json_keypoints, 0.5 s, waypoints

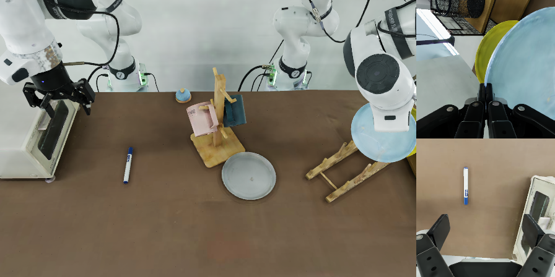R 558 -374 315, 3 1 -100, 7 -100 -1, 88. L 550 513 311, -34 67 -66, 29 -59 -75, 3. Camera 1066 -35 892, -59 2 -81, 3 100 1
{"right": {"points": [554.5, -375.7, 435.4, 554.1, -320.4, 316.0, 561.5, -427.8, 314.8]}, "left": {"points": [591.0, 433.0, 390.1, 553.7, 506.5, 302.1, 546.9, 520.1, 319.3]}}

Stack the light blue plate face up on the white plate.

{"left": {"points": [571.1, 404.7, 425.0, 543.7, 471.0, 328.2, 535.9, 483.9, 341.4]}}
